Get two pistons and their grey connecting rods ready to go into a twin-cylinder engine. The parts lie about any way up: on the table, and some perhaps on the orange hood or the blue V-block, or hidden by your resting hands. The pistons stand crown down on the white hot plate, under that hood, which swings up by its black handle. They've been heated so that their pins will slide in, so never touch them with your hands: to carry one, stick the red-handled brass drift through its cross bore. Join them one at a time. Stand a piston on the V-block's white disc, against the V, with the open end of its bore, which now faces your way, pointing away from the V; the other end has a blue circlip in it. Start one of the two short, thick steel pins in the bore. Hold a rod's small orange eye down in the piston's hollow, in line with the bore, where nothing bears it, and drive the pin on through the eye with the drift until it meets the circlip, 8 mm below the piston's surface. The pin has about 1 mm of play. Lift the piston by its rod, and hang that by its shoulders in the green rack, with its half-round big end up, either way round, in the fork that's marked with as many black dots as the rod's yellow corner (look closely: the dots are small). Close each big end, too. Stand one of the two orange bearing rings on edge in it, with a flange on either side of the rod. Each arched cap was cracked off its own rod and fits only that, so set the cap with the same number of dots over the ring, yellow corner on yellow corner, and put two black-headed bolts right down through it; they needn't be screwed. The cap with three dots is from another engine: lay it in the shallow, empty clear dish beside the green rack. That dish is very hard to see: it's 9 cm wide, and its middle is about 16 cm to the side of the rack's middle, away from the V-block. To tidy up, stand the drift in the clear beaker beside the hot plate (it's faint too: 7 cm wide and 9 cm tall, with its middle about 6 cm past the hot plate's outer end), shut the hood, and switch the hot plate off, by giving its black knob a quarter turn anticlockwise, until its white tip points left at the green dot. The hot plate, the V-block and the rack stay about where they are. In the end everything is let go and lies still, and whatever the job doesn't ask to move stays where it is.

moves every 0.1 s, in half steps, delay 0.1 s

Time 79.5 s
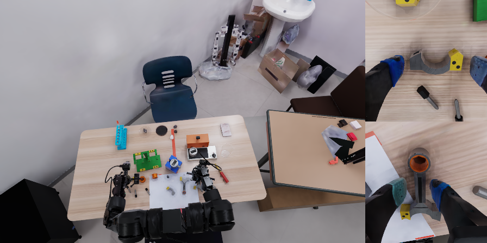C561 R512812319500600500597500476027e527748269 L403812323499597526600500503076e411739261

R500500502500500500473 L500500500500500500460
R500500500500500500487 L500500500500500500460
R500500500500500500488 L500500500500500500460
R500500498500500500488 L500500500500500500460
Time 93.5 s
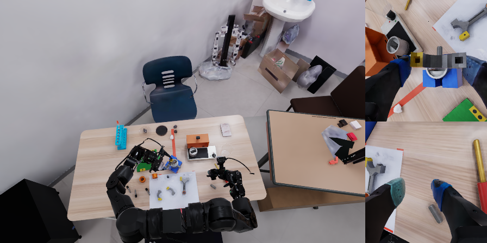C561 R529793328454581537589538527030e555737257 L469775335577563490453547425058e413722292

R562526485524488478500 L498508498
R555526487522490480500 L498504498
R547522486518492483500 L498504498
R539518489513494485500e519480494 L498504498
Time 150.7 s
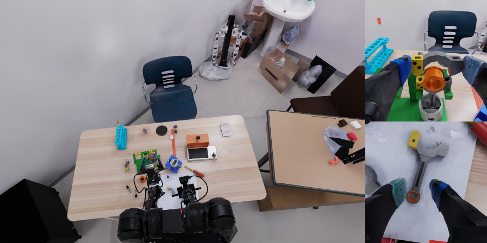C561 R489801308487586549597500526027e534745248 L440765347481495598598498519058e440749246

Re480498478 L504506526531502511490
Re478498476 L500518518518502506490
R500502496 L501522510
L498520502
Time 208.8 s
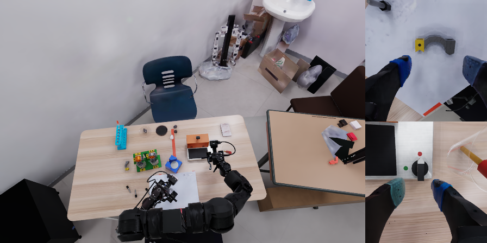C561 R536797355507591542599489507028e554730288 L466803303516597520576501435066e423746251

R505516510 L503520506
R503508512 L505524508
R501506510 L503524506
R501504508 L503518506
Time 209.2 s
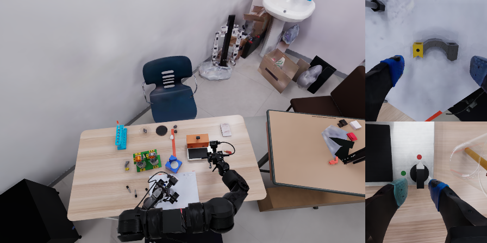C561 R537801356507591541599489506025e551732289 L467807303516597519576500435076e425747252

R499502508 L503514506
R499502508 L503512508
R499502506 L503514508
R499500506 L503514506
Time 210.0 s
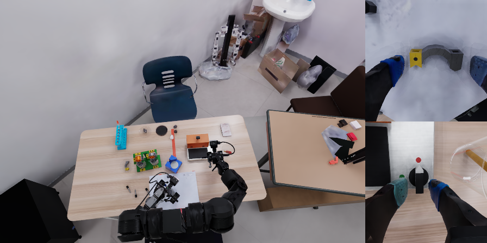C561 R537803357507591541599490506025e550732290 L467812303516597519576500436076e426747253

R500498504 L501500506
R500498504
hold
hold
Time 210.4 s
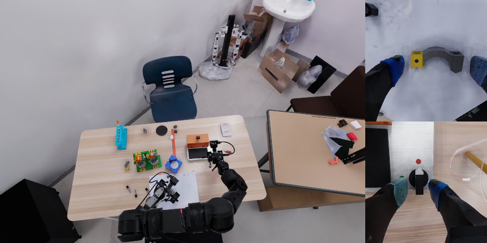C561 R537803358507591542599489506025e550732290 L467812304516597520576500435076e426747253

hold
R500500500500500500482 L500500500500500500460
R500500500500500500482 L500500500500500500460
R500500500500500500493 L500500500500500500460
L500500500500500500460
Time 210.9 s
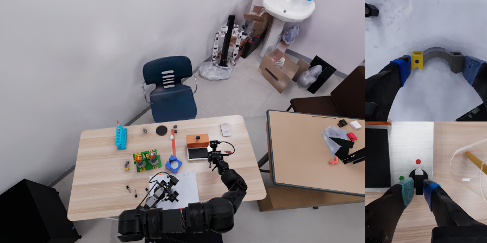C561 R537803358507591542599489506010e549732290 L467812304516597520576500435058e426748253

L500500500500500500460
L500500500500500500460
R502500500498488496500 L498470498
R506498501499474490500 L496440498500498500490
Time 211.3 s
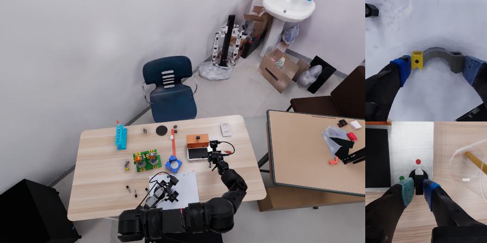C561 R537803358507591542599489508010e550732290 L467811304516597519576501435058e426747253

R506498501499478492500 L498448500
R504500500501482492500 L487452507510494497490
R502500500499478492500 L477444512516490495490
R502500500499478492500 L475444516519490494490
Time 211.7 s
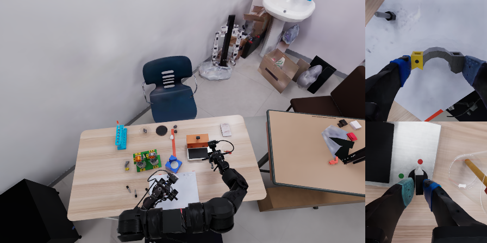C561 R537803358505591542596484523010e551731291 L467800306517595525578503437058e423746252

R504500500501476490500 L477442516521490494490
R504498500501474490500 L472438518523488494490
R504500500501478490500 L476444518521490494490
R504500500501478490504 L474444520522490496490
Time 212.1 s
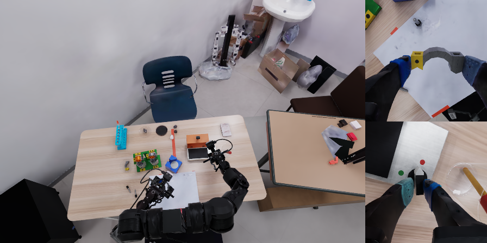C561 R538803358503591542589479539011e552729291 L462789310518590540582508444058e418744247

R502500498499474490490 L472438520525490494490
R502500500499478492490 L477446516521492494490
R504500500499474490490 L472450520523488494490
R504500500501468488490 L468448525529486492490
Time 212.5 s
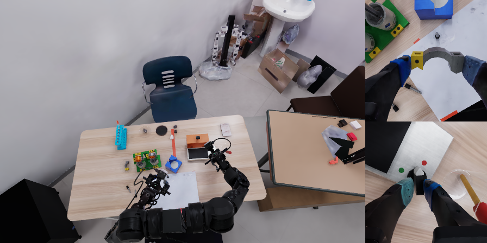C561 R538803358501591542580474554011e552728292 L457778315518581556587514452058e414741243

R504500500501466486490 L460456527533486493490
R506500499501466486490 L460470525531486493490
R506500499501466486490 L460486525529484492490e505488464
R504500498501466488490 L460496527529484492490e513494467
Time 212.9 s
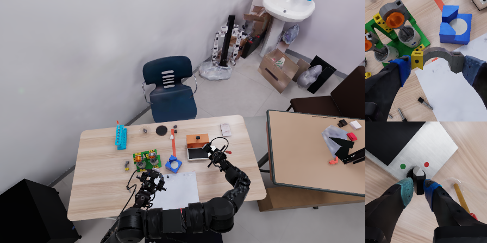C561 R538802358498591542562468572012e553727293 L450769322517564575592518465058e412737238

R504500498501466488490e502502496 L458506522529484492490
R504500498501466488490e501506494 L458506524529484492490
R504500500501468488490 L458506526529482492490
R504500500501468486490 L457502528531482493490
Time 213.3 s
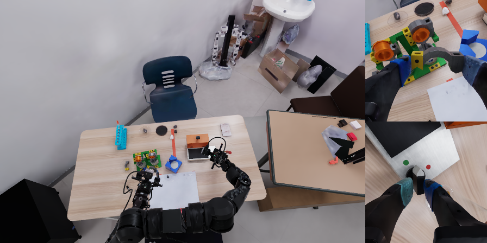C561 R538802358494591542538463585012e554726293 L443767329512543590596519479058e414737233

R506500501503468486490 L460504527529484492490
R504500500503466488490 L457506528529484490490
R504500500501466488490 L457502530531482491490
R506500501503466488490e500504496 L457502530531482493490
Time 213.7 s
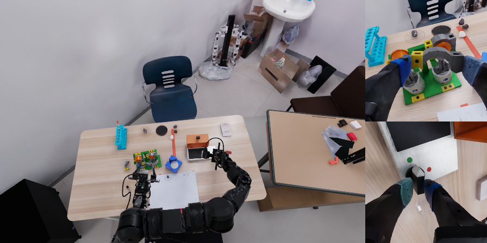C561 R537802358491591541514460591012e554725293 L436767335503520598599516493058e419740234

R502502498503470490490e499508494 L459502531531484491490
R500502498503478492490 L457502530531484491490
R504502500503484492490 L455500530531482491490
R506500503503488494490 L455500530529482490490
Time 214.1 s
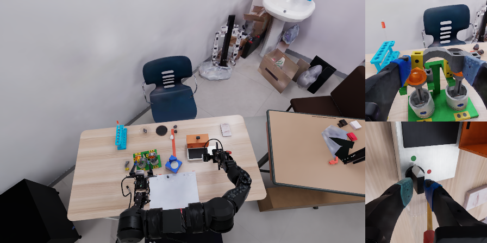C561 R537802358489591540493459591012e554725293 L428767341493497600599509507058e425745240

R506500503502492496490 L459504529527484492490
R506502501 L464504525525486494490
R506502501e499510492 L472506520517490493490
R506500501e499510492 L483512511508494497490
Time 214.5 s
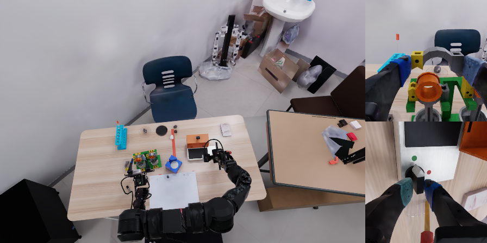C561 R537802358488591540488459590013e554724294 L422767346484479596599502517058e430748250

L490516505
L494518501
L496514502
L498514502502498498490
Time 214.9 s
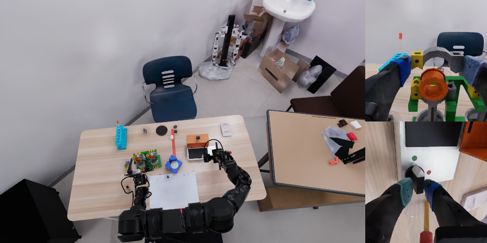C561 R537802358488591540488459590013e554725293 L420770347482476595598501519058e431749255

L496514502
L496512504
L496506502
hold
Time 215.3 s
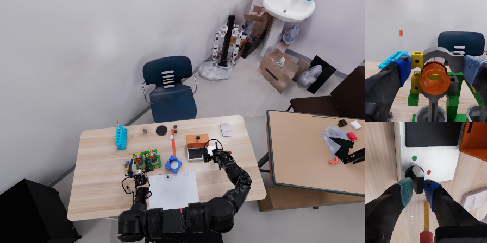C561 R537802358488591540488459590013e554725293 L420772348481476595598500520058e432749258

hold
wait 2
L496500500502500498490
L494502497504498498490
L496504498
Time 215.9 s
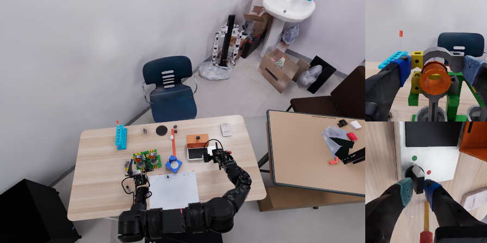C561 R537802358488591540488459590013e554725293 L420772347481475595598500520058e432749258

hold
hold
hold
hold
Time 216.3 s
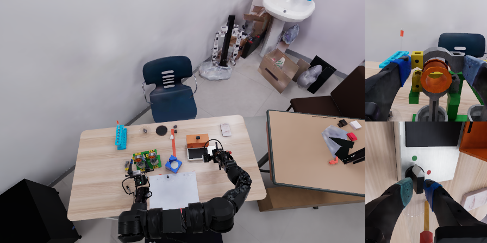C561 R537802358488591540488459590013e554725293 L420773347480474595598500520058e433749259

L502506500
L502510500500502500490
L502510500
L500510500
L502512500
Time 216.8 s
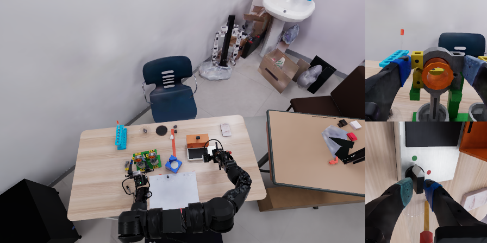C561 R537802358488591540488459590013e554725293 L419774347480474594598499520058e433749261

L502508502
L502506502
hold
hold
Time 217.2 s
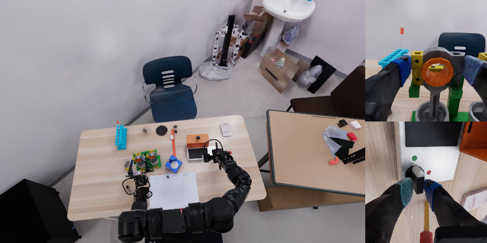C561 R537802358488591540488459590013e554725293 L419775347480474594598499520058e433749262

hold
hold
R502502500500500498514 L502500498498502502514
R502502500500500498512 L500500500500502502513
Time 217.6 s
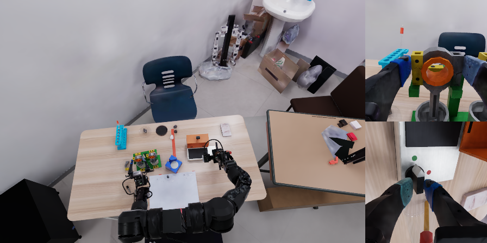C561 R537802358488591540488458590014e554725293 L419775347480474595598499520058e433749263

R500500500500500500509 L500500500500502502510
L498502498
hold
hold
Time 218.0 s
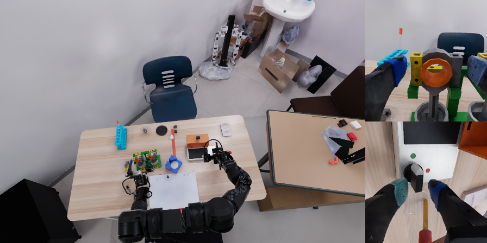C561 R538802359489591541487458590024e555725293 L420775348481473595598499519069e433749262

R499476486 L503512470498498500500
R502450474498502502500 L507520442
R504454480 L507520446
R490468497505508510500 L505516460487496493500
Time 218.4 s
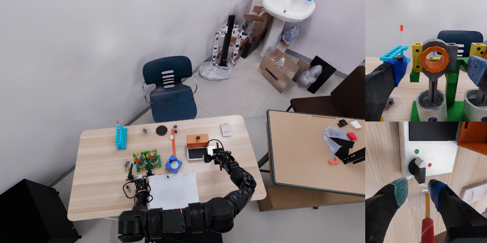C561 R539797356489591540489459590024e559723290 L421778341482475595598500519069e434749257

R482478504508518521500 L505514466477492488500
R479480508510524525500 L503514464471492487500
R487482511510526523500 L503514466467492487500
R477484510510524525500e505498492 L505510470467492485500
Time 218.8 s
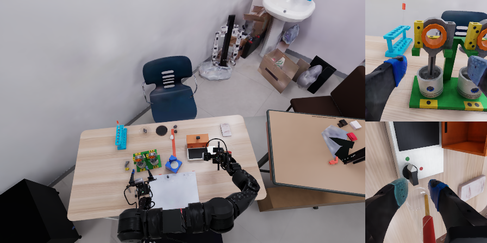C561 R535792357482586547507453588024e561723287 L423783335477495597597497523069e434748244

R475486510508524527500e503500494 L509512471469492485500
R479488508506522523500 L507512470469492485500
R481486508508524523500 L507514470467492485500
R479484510510526525500 L507512470467492485500
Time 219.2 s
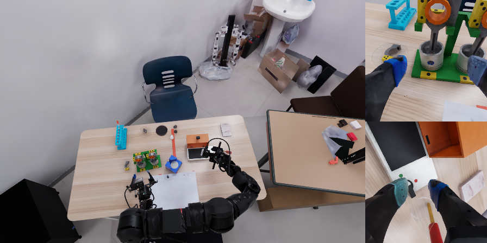C561 R531789359477579556531451582024e561724285 L424787329472522594595494530069e434746235

R477486510508524527500 L507512470467492485500
R475486510508524527500 L507512470469492485500
R477484510510524525500 L510512473469492485500
R475484508508524525500 L510514473467492485500
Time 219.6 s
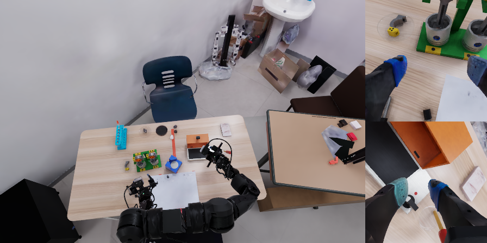C561 R527786362475571566554454570024e560726283 L425791322470547583593494537069e433743230

R475484510508524527500 L510512473467492485500
R477482512510524527500 L508512475469492485500
R477484510510524525500 L510510479469494487500e518506504
R477484510510524525500 L510510479469494487500e525508508
